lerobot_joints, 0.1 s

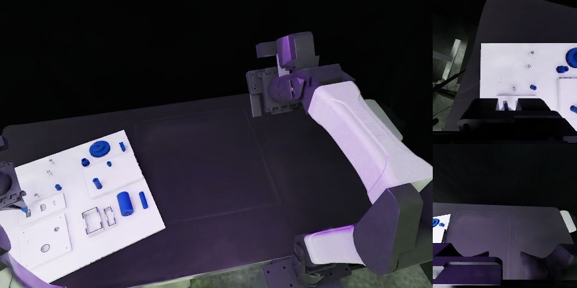R joints 0 72 70 -40 0 0, 336 -249 222, 74 1 -67, 0 -100 -1, 73. L joints 27 99 66 -35 6 13, 318 402 54, 38 9 -92, 22 -98 0, 6. Camera -131 8 719, 61 -16 -78, -25 -97 0
{"right_j1.pos": 0.3, "right_j2.pos": 71.9, "right_j3.pos": 70.1, "right_j4.pos": -40.5, "right_j5.pos": -0.3, "right_j6.pos": 0.3, "right_grip.pos": 99, "left_j1.pos": 26.9, "left_j2.pos": 98.8, "left_j3.pos": 66.2, "left_j4.pos": -35.0, "left_j5.pos": 5.5, "left_j6.pos": 12.9, "left_grip.pos": 8}

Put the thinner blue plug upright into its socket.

{"right_j1.pos": 0.3, "right_j2.pos": 71.9, "right_j3.pos": 70.1, "right_j4.pos": -40.5, "right_j5.pos": -0.3, "right_j6.pos": 0.3, "right_grip.pos": 99, "left_j1.pos": 27.5, "left_j2.pos": 98.1, "left_j3.pos": 63.8, "left_j4.pos": -33.0, "left_j5.pos": 5.9, "left_j6.pos": 13.3, "left_grip.pos": 0}
